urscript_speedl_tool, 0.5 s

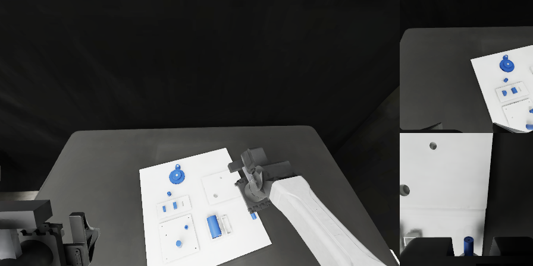R 179 593 151, -2 99 13, 94 -3 33, 10. L -255 414 56, -3 65 76, 100 0 3, 74. Camera 642, 1 77 63, 100 -1 0

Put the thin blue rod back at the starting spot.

speedl(in_tool([0.000, 0.002, 0.007, 0.01, 0.00, 0.00]), a=5) # right
rq_move(255) # right
speedl(in_tool([0.000, 0.000, 0.000, 0.00, 0.00, 0.00]), a=5) # left
rq_move(1) # left
